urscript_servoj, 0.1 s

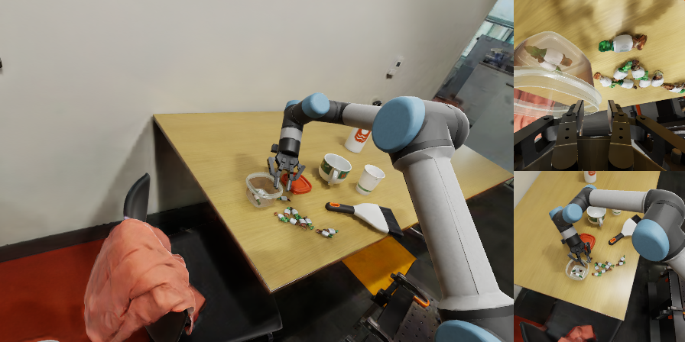R joints -208 -30 52 -65 -76 14, 639 -123 84, -51 56 -65, -74 -67 1, 30. Camera 296 644 661, 42 -71 -56, -71 -64 29
servoj([-3.6380, -0.5157, 0.9120, -1.1306, -1.3180, 0.2357])
rq_move(166)

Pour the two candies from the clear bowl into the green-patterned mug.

servoj([-3.6376, -0.5063, 0.9202, -1.1404, -1.3190, 0.2344])
